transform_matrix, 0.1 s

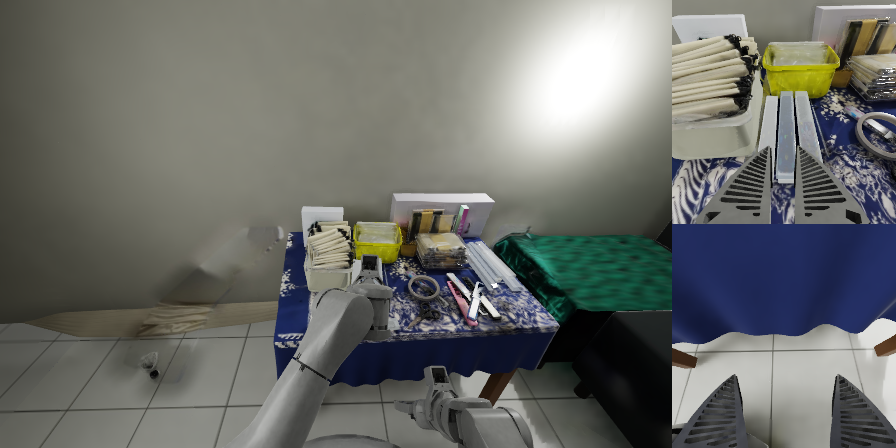R 417 -217 -217, 49 2 -87, 0 -100 -3, 119. L 605 -69 54, 76 -9 -64, -12 -99 0, 31. Base. Camera 40 26 633, 85 -1 -53, -2 -100 0
right matrix: 0.874 -0.001 0.486 0.417 -0.015 -1.000 0.025 -0.217 0.486 -0.029 -0.874 -0.217; gripper: 0.119
left matrix: 0.637 -0.121 0.762 0.605 -0.080 -0.993 -0.091 -0.069 0.767 -0.003 -0.642 0.054; gripper: 0.031
base: 0.000 0.000 0.000

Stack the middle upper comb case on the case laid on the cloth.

right matrix: 0.874 -0.001 0.485 0.416 -0.015 -1.000 0.025 -0.217 0.485 -0.029 -0.874 -0.217
left matrix: 0.636 -0.127 0.761 0.606 -0.086 -0.992 -0.094 -0.071 0.767 -0.005 -0.642 0.053; gripper: 0.033
